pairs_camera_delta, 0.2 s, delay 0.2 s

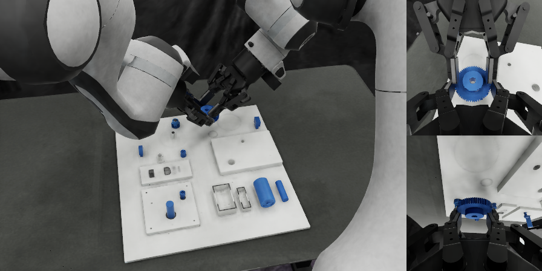R 18 -76 940, -70 67 25, 42 66 -62, 41. L -2 -57 946, 59 33 74, 42 66 -63, 57. Camera 720, 0 -69 -73

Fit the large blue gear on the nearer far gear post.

R: position x=+35 y=-36 z=-14 rotation rx=+0.1 ry=+0.0 rz=+0.0 grip=-1 | L: position x=-19 y=+4 z=-5 rotation rx=+0.1 ry=+0.0 rz=+0.0 grip=-40
